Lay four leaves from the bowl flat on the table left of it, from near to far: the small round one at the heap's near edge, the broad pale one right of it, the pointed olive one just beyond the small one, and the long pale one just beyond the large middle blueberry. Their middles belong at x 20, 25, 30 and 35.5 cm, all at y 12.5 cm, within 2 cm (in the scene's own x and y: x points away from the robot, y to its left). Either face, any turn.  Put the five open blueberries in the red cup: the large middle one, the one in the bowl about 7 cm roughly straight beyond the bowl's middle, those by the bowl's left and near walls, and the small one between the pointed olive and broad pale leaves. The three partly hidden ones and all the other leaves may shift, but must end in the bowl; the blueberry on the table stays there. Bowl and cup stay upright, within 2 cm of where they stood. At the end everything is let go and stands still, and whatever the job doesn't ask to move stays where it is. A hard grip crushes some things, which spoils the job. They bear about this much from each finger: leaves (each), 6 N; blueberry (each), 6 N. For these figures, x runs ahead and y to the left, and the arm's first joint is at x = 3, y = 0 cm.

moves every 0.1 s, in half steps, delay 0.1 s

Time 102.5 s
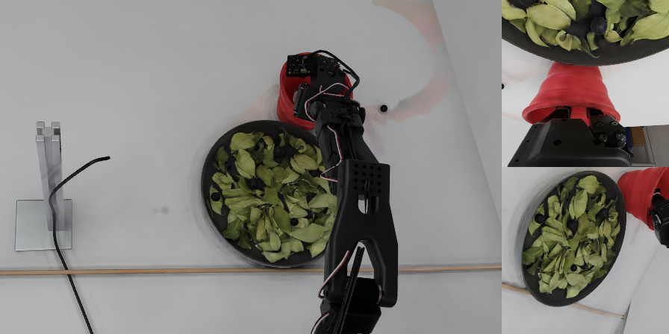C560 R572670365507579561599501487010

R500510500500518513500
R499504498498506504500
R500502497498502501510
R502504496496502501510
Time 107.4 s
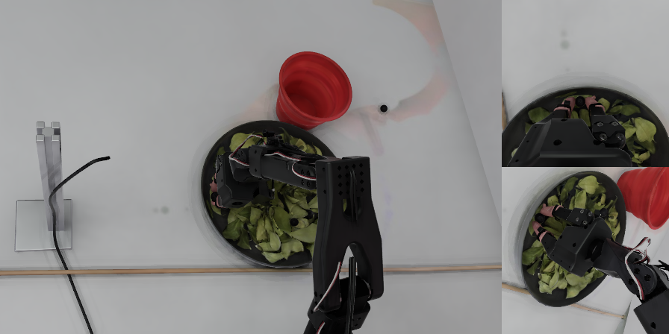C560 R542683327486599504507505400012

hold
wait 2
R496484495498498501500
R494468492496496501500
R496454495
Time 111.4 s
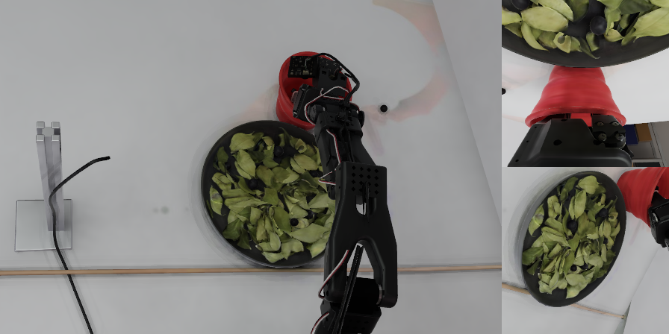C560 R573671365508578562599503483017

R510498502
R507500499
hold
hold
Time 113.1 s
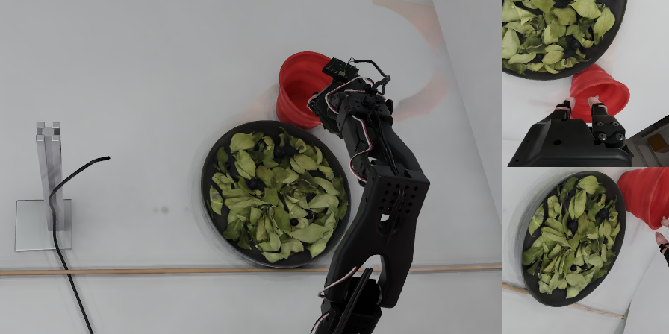C560 R573657349509591541567525430017

R485512445479582534500
R482520447479580531512
R482524447478582527512
R482532447477584522509
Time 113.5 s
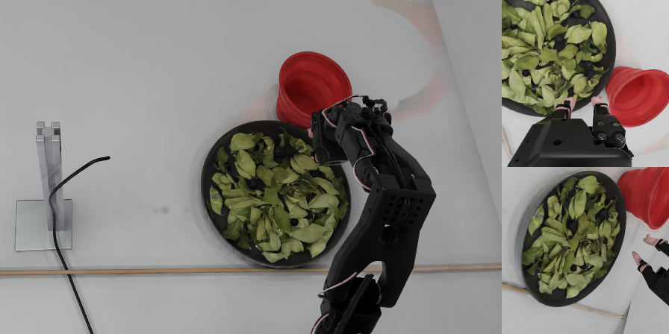C560 R572660338507597523505522403024

R482536447474584516500
R482538447472584513500
R483538446471586509500
R483538452473586505500
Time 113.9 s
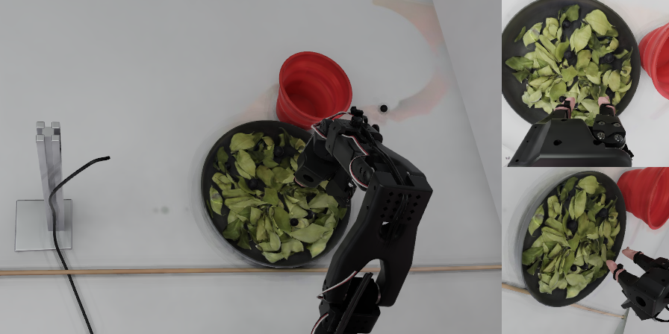C560 R570665330505600508449509414029

R484542453473584499500
R484552466480560498500
R487562482490538498500
R489540491494516500500
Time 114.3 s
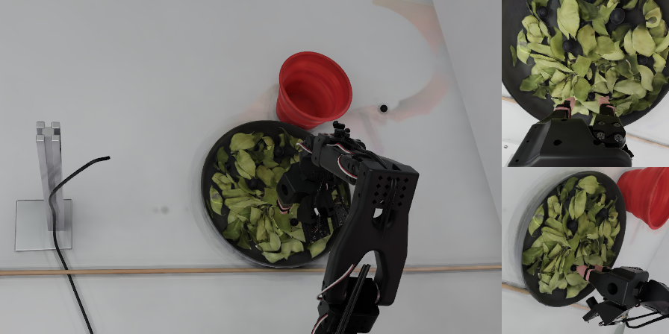C560 R569676320503599486408497460029

R489514499
R490500506
R491500505
R491502502
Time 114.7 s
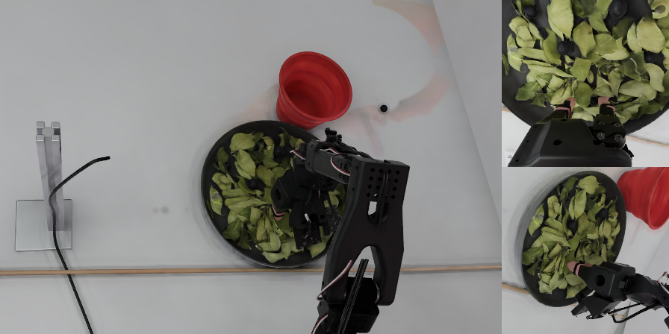C560 R569679319503599485407497465029

R491502502
R493500501
R497500503
hold
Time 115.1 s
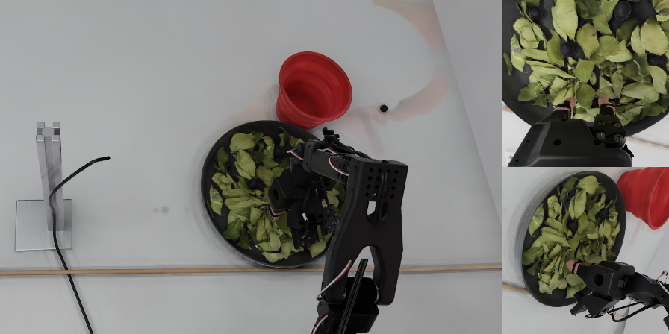C560 R568679320502599485407497464029

hold
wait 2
R499516498
R499530498
R500522500
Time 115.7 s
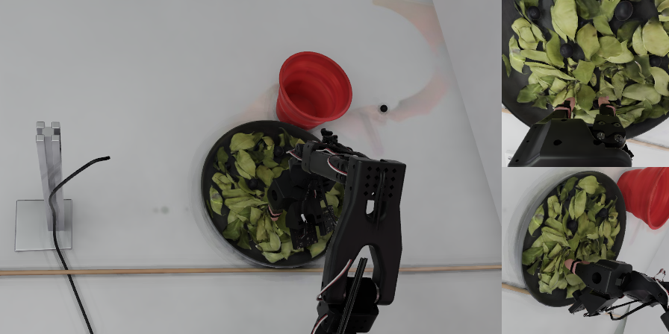C560 R568681319502599484407496464029

R500510500
R500504503503500500495
R500504503503500500495
R501504502503500500495
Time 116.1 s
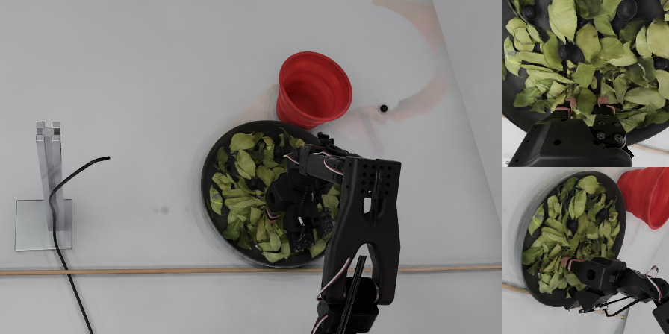C560 R567683319502599484407496464027

R500502500500500500495
R499502498500500500495
R499502498500500500495
R500500500500500500495
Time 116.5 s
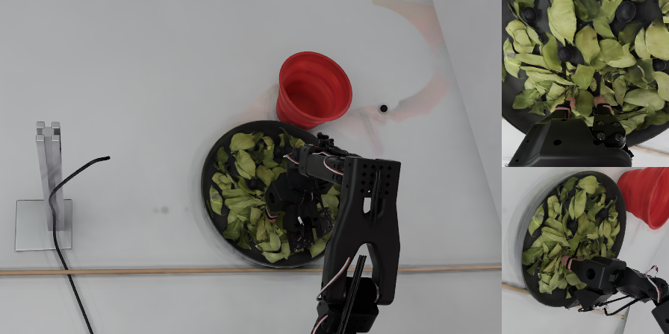C560 R567683320502599485407497464024

R494498500498498501508
R492496499496496501500
R488482502
R488468507
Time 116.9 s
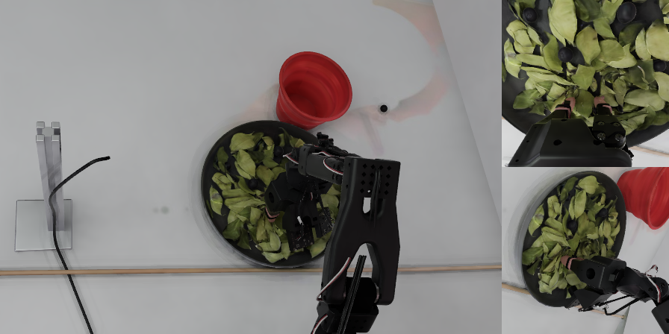C560 R567683320502599485407496463024

R493454504
R500446503
R500464500
R500484500
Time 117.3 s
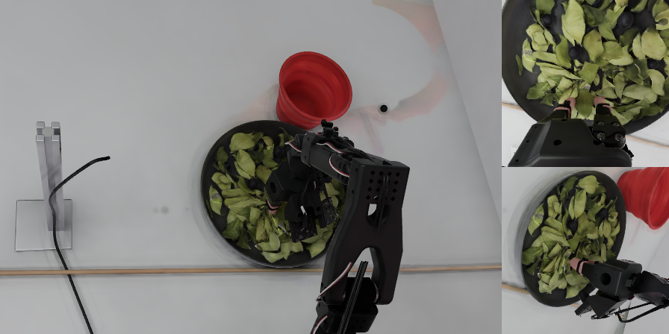C560 R566676321501599485408495462024

R502494496
R502494496
R502494499
R502494499
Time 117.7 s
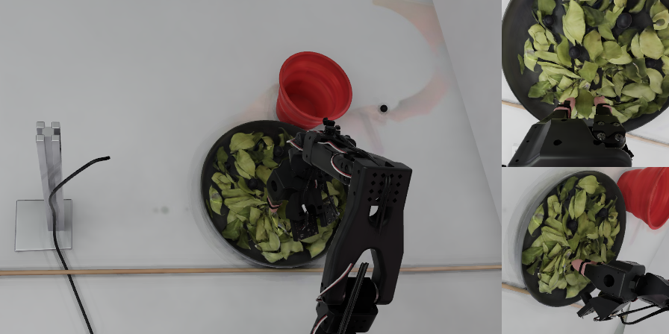C560 R566675321501599485408496462024

R502496499
hold
hold
hold
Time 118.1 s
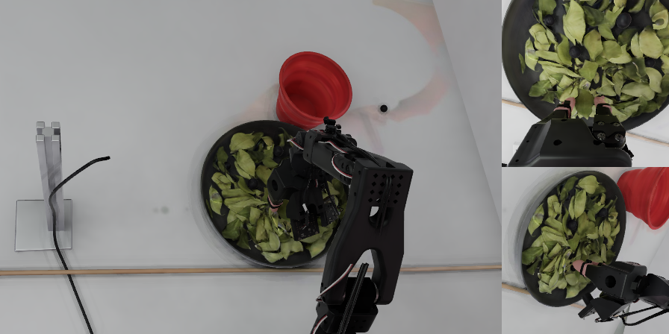C560 R566674321501599485408496462024

R487496506505464506500
R475492511510426515500
R466490513511410517500
R465490514511410517500
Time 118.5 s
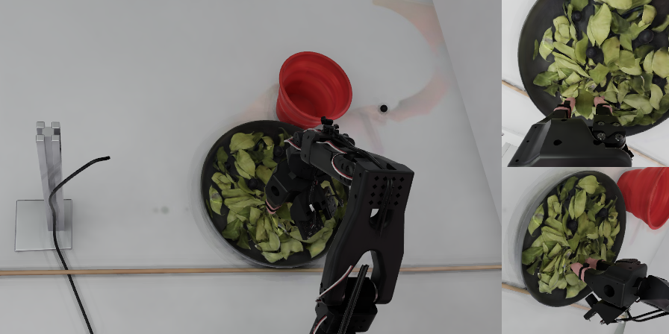C560 R563673321500599486426491434024

R463492513513408515500
R462494511513408515500
R462492514514410514500
R461492519519410513500
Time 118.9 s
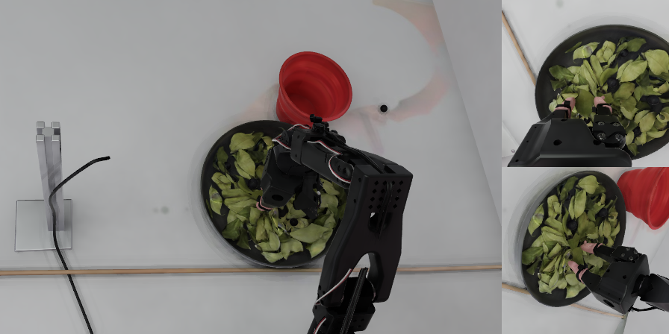C560 R556672322497599490484490402024

R463496515517408511500
R462498511515408511500
R462500511516408510500
R462500517519410510500
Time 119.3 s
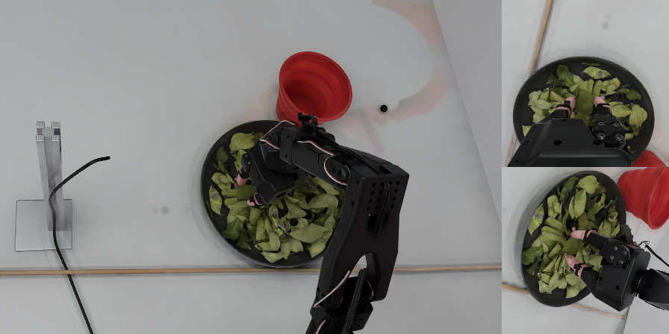C560 R550671324493600495550499414024

R462502514519410510500
R461502512519408507500
R461502512521408509500
R461504512522410508500
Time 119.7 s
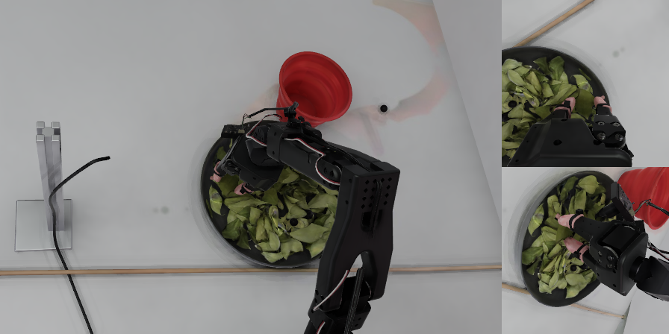C560 R543671326488599499593511465024

R462504511521410506500
R462502508519410504500
R462502508521410503500
R462502508522410505500
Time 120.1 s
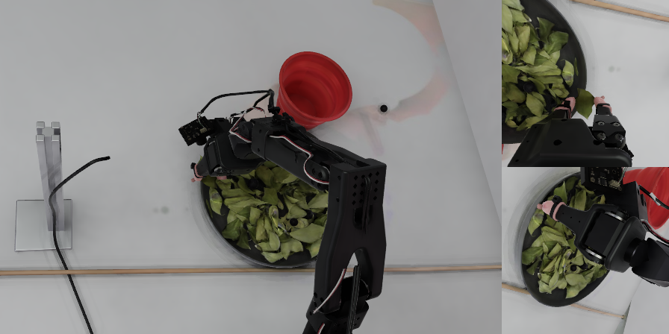C560 R536671328483598504594515532024

R464510507524410503500
R461516507524410503500
R474544509520440502500
R485570510516468500500
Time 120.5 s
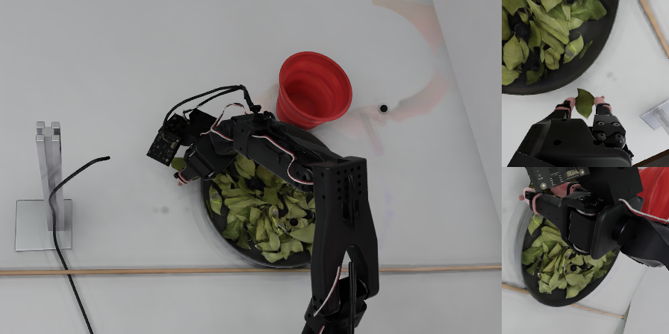C560 R530674329478597507556507582024

R497568505507488499500
R500548506
R501522507
R501510502
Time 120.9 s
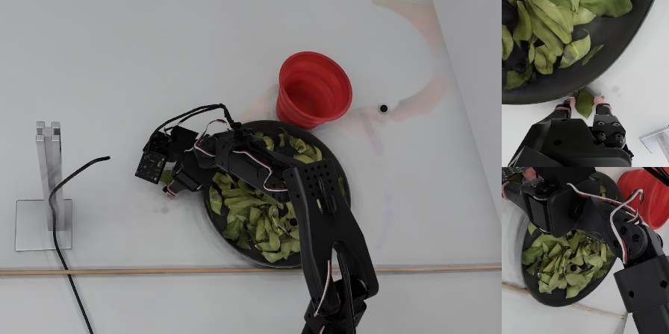C560 R528684329477597507547504588024

R501502504503500500514
R500502506503500500508
R500502506
R501502504
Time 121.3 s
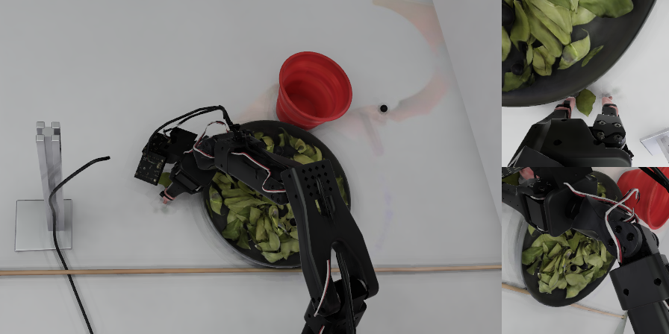C560 R528684329477597508547504588033

hold
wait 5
R496468498498496501500
R493436495498494501500
R520430496497510500500
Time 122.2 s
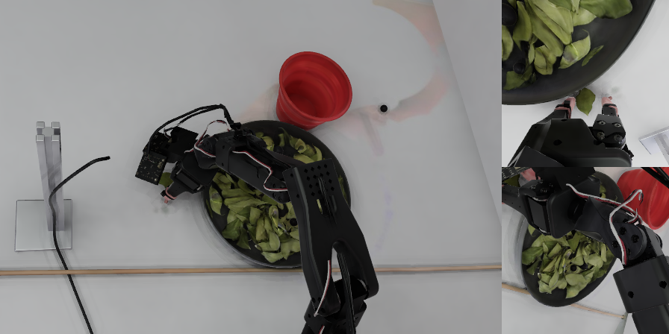C560 R528684329477597507547504588033

R549442493496524495500
R581468481492542491495
R604488478491556486495
R625500471487568482495
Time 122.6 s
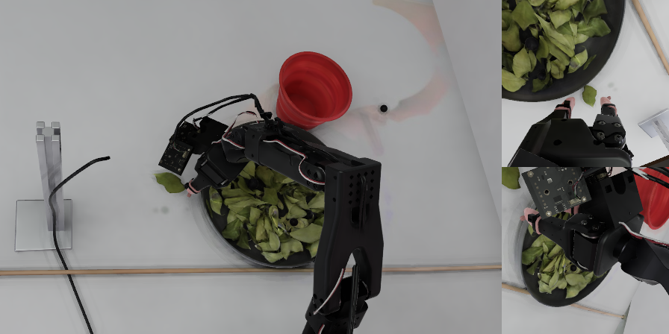C560 R535672327480598508557505582031

R629500467488576479495
R629502467489576478495
R622504468489574478495
R584524479493552485495
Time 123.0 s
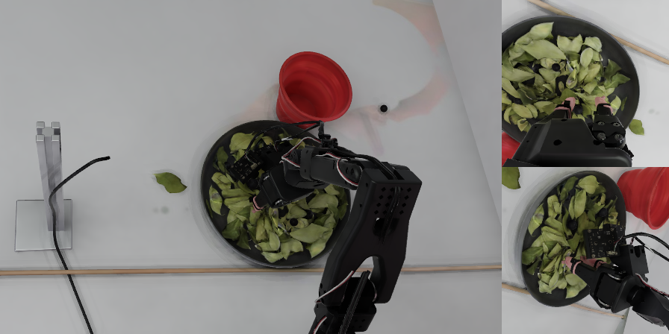C560 R559673321497600504589500545025

R549544490496530493495
R521536488495514497500
R510512497499506498500
R506500500
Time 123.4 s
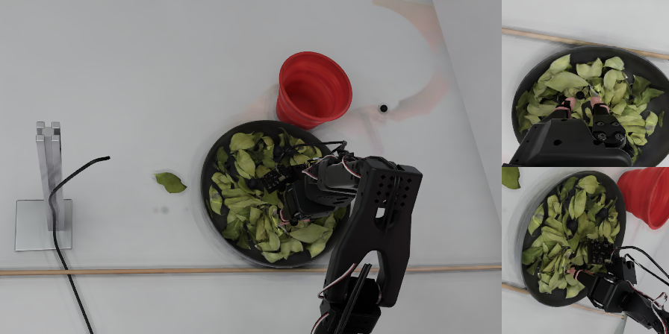C560 R570679318506600500597495522020

hold
hold
R506514500
R507528502
R507522499
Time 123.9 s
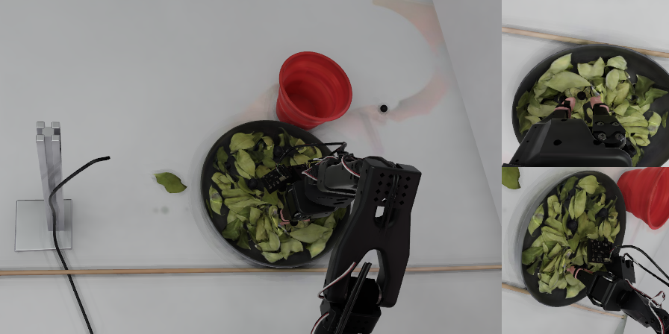C560 R571681318506600501597494522019

R504510499
R502502499500502500495
R501500502500502500495
R501500502500502500495
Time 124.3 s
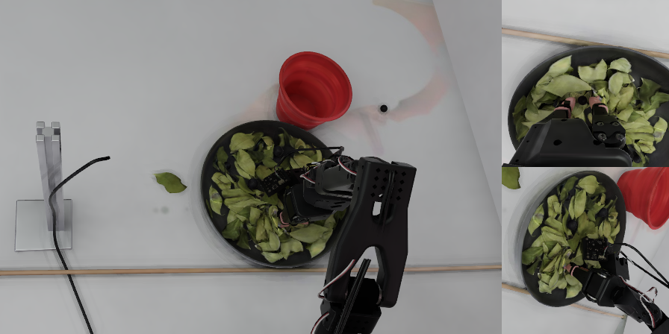C560 R571683318506600500598494521017

R500500500500502500495
R502500499500502500495
hold
hold
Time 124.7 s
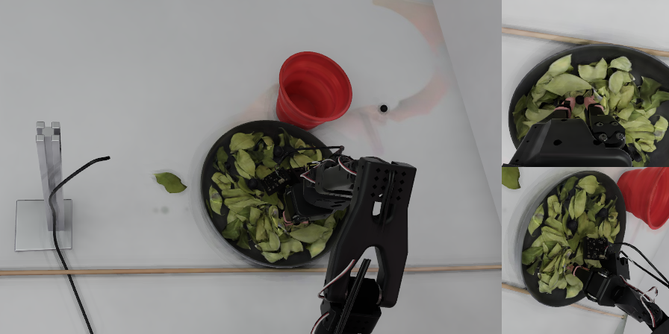C560 R571683318506600501598494521011

hold
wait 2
R499484496
R498470494497500500500
R500456497
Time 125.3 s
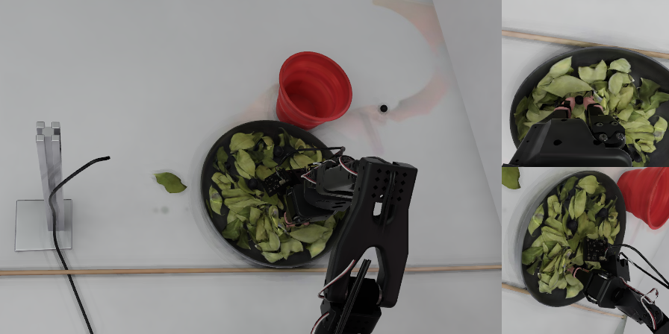C560 R572681318506600501598494520011

R500450500499502498500
R499468498
R499488498
R499498496
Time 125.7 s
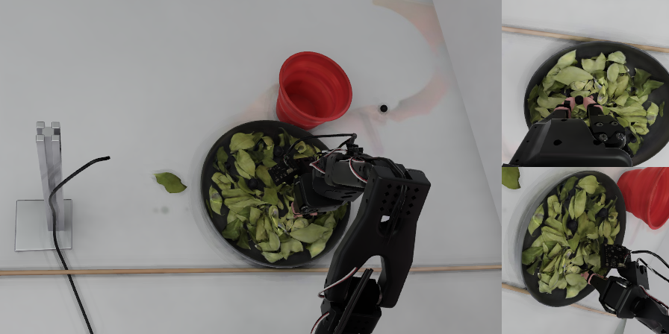C560 R572674319507600502598493519011

R499498496
R499498496
hold
hold
hold
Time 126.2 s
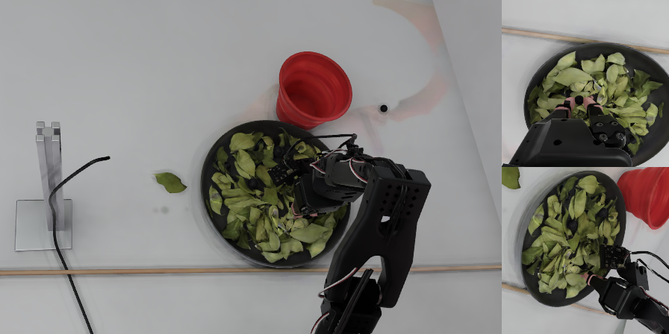C560 R572674318507600501598493519011

hold
hold
R502480530513508500500
R503458560527516498500
R506434591544522499500
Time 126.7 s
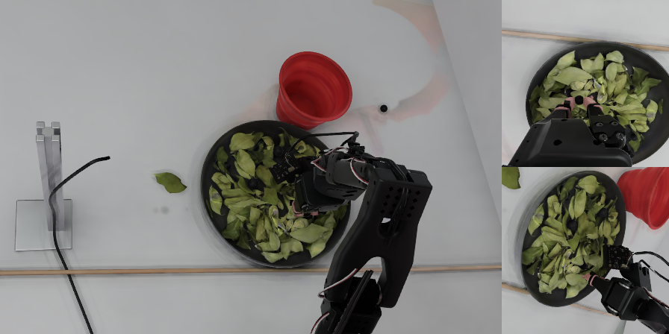C560 R572672320507600504599493515011

R508420611554528502500
R508430619552526503500
R507448617549524506500
R507474604539518506500
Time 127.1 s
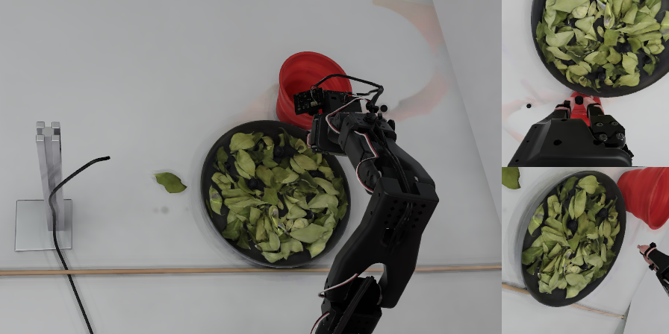C560 R573659340509594533600492495011

R507496589531514505500
R499520577526508507500
R492540565526502507500
R493562545521498503500
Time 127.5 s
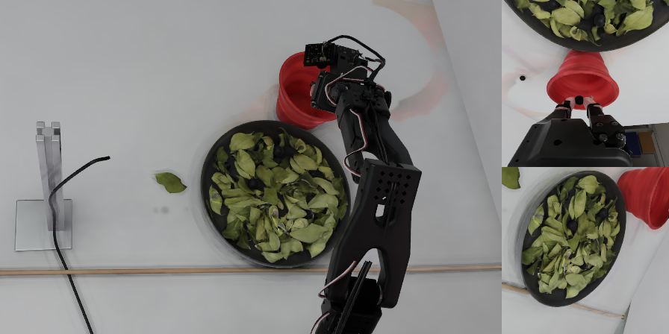C560 R574658360510583555598500482011

R498574528517496501500
R498560513508498501500
R495542504
R495518504
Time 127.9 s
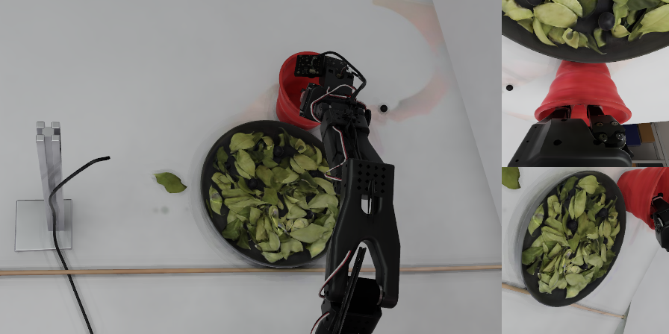C560 R575669365510577562598502482011

R497508500
R494502500500498500508
R496500501501498502507
R496502501501498502506
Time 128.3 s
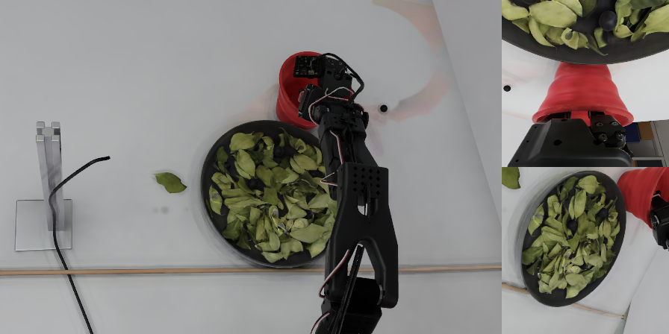C560 R575670365510577563598502482012

R493502501
R496500501
hold
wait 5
R499478498497500500500
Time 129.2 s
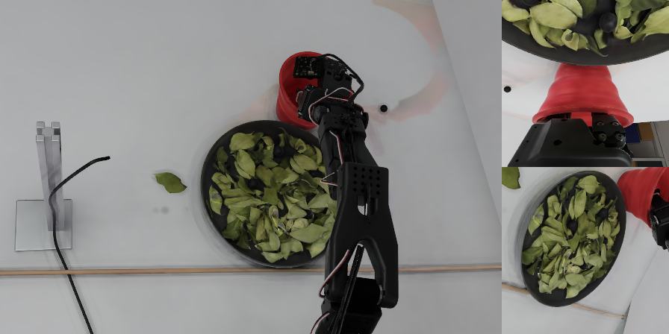C560 R575671365510577563598502482017

R498458494
R496436485493504501500
R493426477487506503500
R503438466492512506500
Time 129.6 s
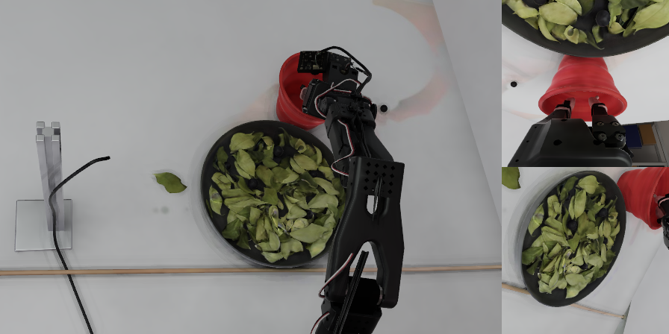C560 R575663362510581558598502481017

R512458458498518507500
R513480450496522508500
R506484451499522511500
R505498438496528514500
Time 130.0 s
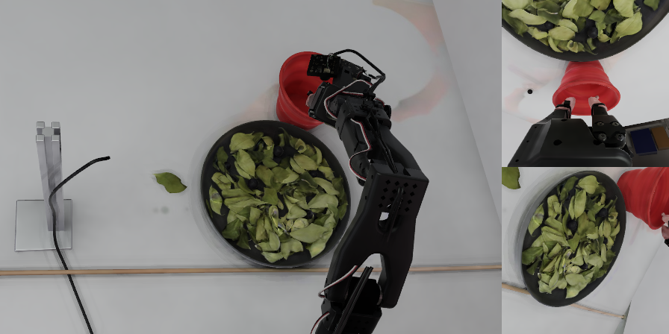C560 R573657353510585552595508469017

R509504433497532515500
R508516425496538517511
R508528420494544521511
R510546403491552523508
